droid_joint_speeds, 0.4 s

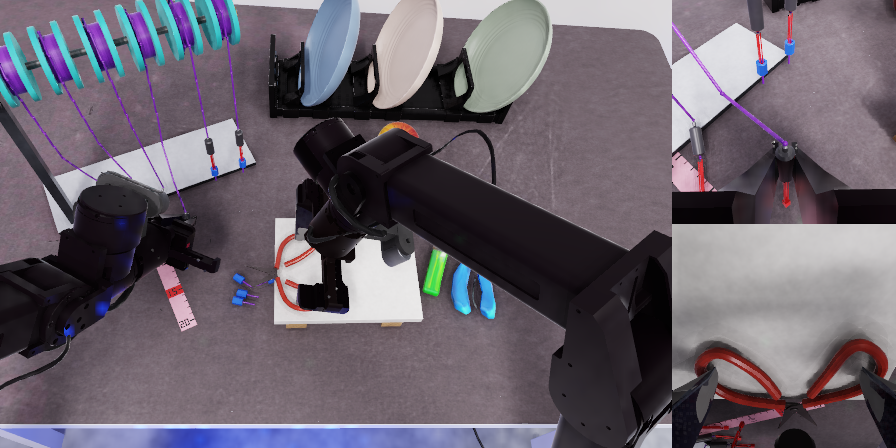R joints 34 111 86 -53 -16 126, 307 -31 85, -1 35 -94, -100 -3 0, 91. L joints -27 89 42 10 -3 -4, 369 121 87, 72 -34 -61, -41 -91 2, 10. Camera 8 -19 712, 50 -8 -86, -3 -100 8

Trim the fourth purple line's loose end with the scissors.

[0.00, 0.00, 0.00, 0.00, 0.00, 0.00, 0.00, 0.14, 0.50, 0.56, -0.34, -0.18, -0.16, 1.00]
